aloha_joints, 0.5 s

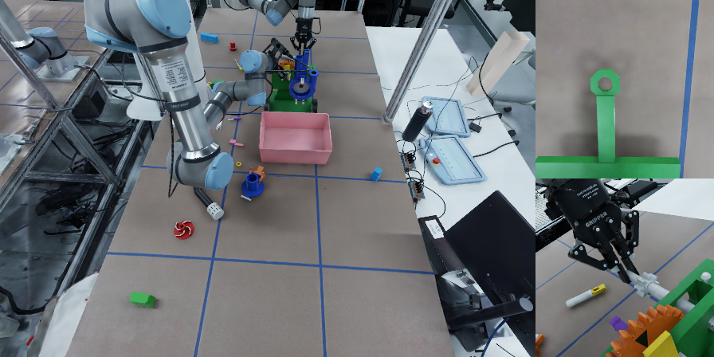R joints 27 -64 107 -35 96 42, 411 6 275, 34 76 -55, 73 -58 -36, 65. L joints -51 -121 -101 -98 -133 210, 519 198 215, -2 -27 -96, 100 -1 -2, 14. Camera 420 -1132 1012, -3 57 -82, 100 5 0
[-0.887, -2.117, -1.763, -1.703, -2.324, 3.671, 0.16, 0.467, -1.117, 1.874, -0.615, 1.669, 0.741, 0.74]

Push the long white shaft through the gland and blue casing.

[-0.863, -2.160, -1.742, -1.690, -2.306, 3.651, 0.00, 0.467, -1.117, 1.874, -0.615, 1.669, 0.741, 0.74]
